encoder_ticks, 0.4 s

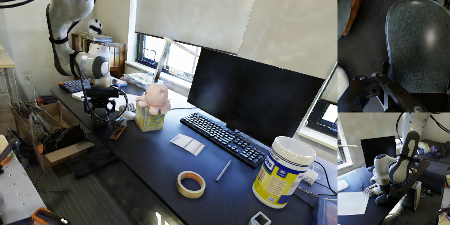R joints 22 35 6 -123 -10 157 -23, 479 262 15, -2 -3 -100, -87 49 1, 70. Camera 56 -452 466, 73 54 -42, 64 -75 16
2303,2443,2112,646,1929,3829,1787,70

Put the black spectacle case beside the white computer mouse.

2296,2463,2119,664,1930,3847,1772,30
